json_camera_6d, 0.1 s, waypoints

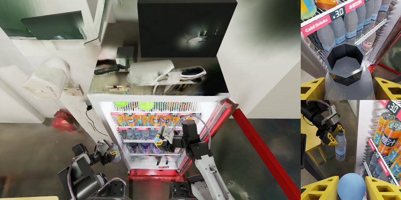R 37 196 801, -85 5 52, 28 -79 54, 29. L -227 292 964, 62 -18 77, 71 55 -44, 52. Camera 1448, -1 -57 -82
{"right": {"position": [0.037, 0.196, 0.801], "rotation": [-0.437, -0.608, -0.662, 0.282, -0.792, 0.541], "gripper": 0.029}, "left": {"position": [-0.227, 0.292, 0.964], "rotation": [0.343, -0.817, -0.464, 0.708, 0.550, -0.444], "gripper": 0.052}}

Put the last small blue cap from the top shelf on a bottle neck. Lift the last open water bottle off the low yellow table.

{"right": {"position": [0.022, 0.213, 0.789], "rotation": [-0.426, -0.553, -0.716, 0.121, -0.819, 0.561], "gripper": 0.000}, "left": {"position": [-0.167, 0.274, 0.929], "rotation": [0.337, -0.718, -0.610, 0.521, 0.681, -0.514], "gripper": 0.012}}
